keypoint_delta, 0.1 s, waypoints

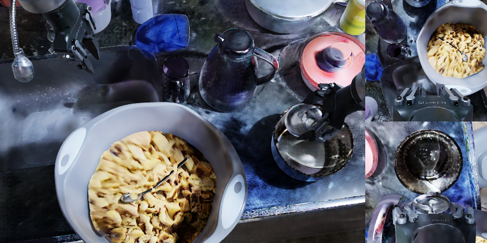R 255 805 351, -39 92 8, -21 0 -98, 78. L -159 633 390, 15 99 -3, -22 1 -98, 31. Camera 1168, 0 92 40, 100 0 0

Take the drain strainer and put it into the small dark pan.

R523526498491500460508499540 L500500499499500498500500506
